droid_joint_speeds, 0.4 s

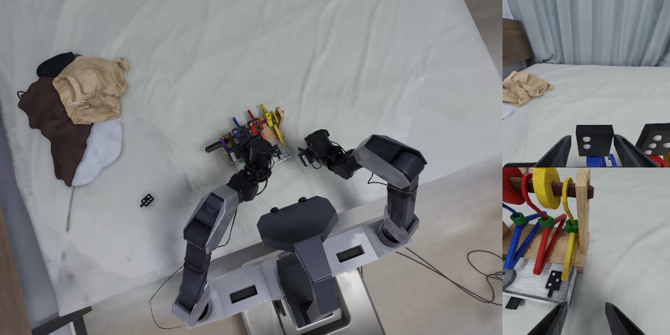R joints 28 106 -35 -31 -13 4, 344 -182 138, 52 15 -84, 28 -96 0, 37. L joints -50 124 -77 -29 55 -17, 446 30 243, 88 10 -47, 12 -99 0, 42. Camera 173 82 1302, 14 -5 -99, -34 -94 0

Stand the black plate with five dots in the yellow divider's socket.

[0.00, 0.00, 0.00, 0.00, 0.00, 0.00, 0.61, -0.14, -0.37, 0.14, 0.67, 0.15, 0.01, 0.49]
